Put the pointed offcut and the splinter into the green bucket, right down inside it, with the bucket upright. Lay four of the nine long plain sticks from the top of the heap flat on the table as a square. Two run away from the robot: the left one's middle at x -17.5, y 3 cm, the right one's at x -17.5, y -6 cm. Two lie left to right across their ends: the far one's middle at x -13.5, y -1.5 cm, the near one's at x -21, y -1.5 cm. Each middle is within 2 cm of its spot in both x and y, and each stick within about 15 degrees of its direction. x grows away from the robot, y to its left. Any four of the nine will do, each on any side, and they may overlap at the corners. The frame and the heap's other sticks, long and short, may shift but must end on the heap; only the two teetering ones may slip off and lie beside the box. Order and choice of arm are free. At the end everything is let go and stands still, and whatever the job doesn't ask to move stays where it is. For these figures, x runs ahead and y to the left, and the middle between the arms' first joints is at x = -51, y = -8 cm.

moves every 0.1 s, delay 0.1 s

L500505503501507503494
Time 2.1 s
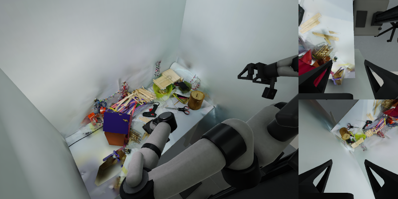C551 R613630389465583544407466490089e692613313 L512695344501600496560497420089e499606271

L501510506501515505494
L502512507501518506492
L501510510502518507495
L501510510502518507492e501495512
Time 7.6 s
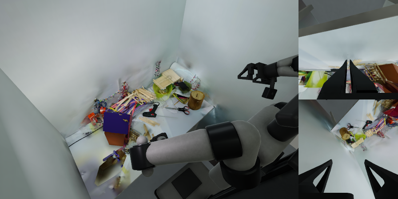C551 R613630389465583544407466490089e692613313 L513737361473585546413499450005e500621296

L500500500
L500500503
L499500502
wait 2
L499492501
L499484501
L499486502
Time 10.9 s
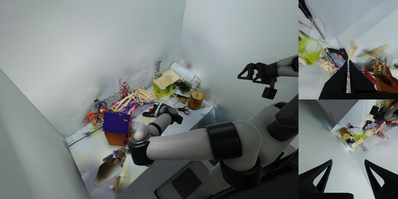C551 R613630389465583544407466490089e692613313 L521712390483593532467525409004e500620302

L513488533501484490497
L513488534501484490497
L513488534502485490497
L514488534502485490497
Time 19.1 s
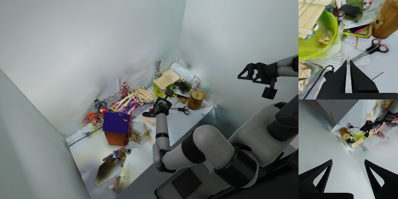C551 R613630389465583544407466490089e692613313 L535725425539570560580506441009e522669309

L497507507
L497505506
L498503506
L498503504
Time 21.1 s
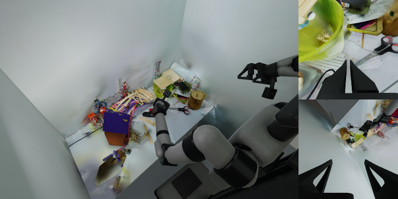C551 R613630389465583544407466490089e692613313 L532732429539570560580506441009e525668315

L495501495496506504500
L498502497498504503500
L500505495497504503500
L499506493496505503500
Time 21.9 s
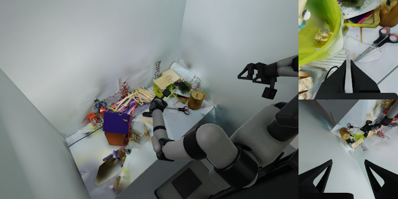C551 R613630389465583544407466490089e692613313 L530731427541576550572507430012e522664318

L501504496
L500504496
L500504497
L501504497
L500503497
L500502498
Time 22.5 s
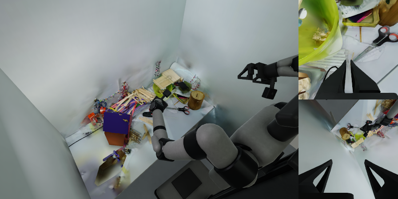C551 R613630389465583544407466490089e692613313 L530732427541577549571507430012e522663318

hold
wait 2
L501503500
L502505499
L501506499
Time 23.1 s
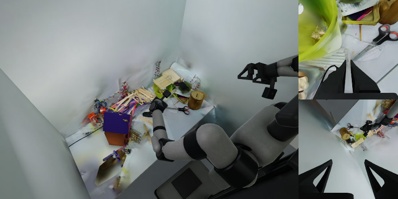C551 R613630389465583544407466490089e692613313 L529733426541578548571506430012e521663318

L502505500
L502505500
L502503500
L501502501
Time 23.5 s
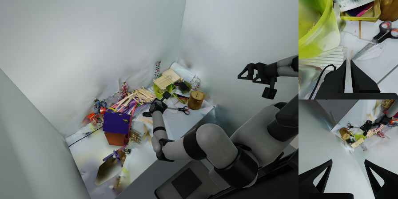C551 R613630389465583544407466490089e692613313 L530735425541578548571506430012e522664318

L501503502
L501503502501500500488
L501501502501500500488
hold
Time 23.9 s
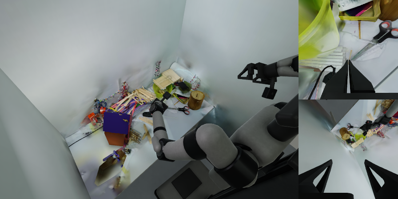C551 R613630389465583544407466490089e692613313 L530736425541577548570506429001e522664318

hold
hold
hold
hold
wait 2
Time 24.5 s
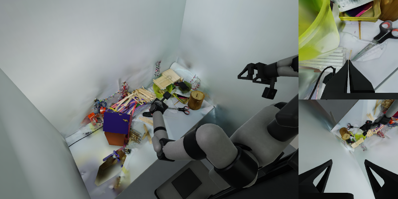C551 R613630389465583544407466490089e692613313 L530736426541577548570507429001e522664318

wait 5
L500497499
L500493499
L500488500
L500486500
L501488502
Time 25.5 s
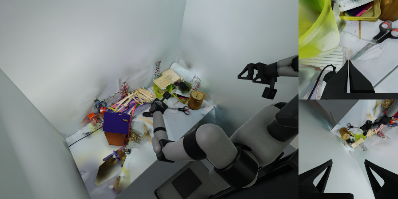C551 R613630389465583544407466490089e692613313 L530735425540578548571507430001e522664317

L501491502
L501493502
L501493503
L501493503
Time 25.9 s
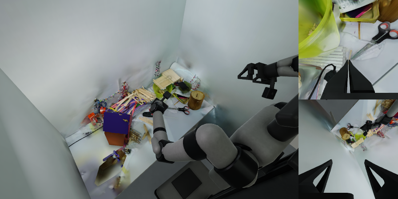C551 R613630389465583544407466490089e692613313 L530734425540578548571507430001e521664317

L502493503
L501494502
L500496502
hold
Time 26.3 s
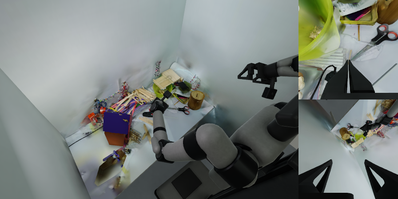C551 R613630389465583544407466490089e692613313 L530732425541577549571507430001e521664316

hold
hold
L505478497496500507500
L511455495493501514500
L512439507494503518500
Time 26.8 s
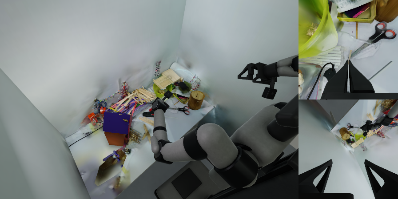C551 R613630389465583544407466490089e692613313 L533726422534584542570508429001e519660318

L508440515494502518500
L506449523493501519500
L509451531494502519500
L504467533496502514500
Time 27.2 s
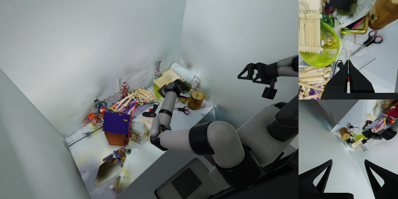C551 R613630389465583544407466490089e692613313 L536708427515594532566514426001e517648327

L499484526498502509500
L494498517498501506500
L494500512498500505500
L498497512500501504500
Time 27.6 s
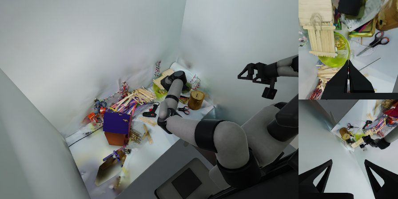C551 R613630389465583544407466490089e692613313 L535704436504596526563518425001e524638338

L501494513501502503500
L500495511500501503500
L497498508499500503500
L498497508
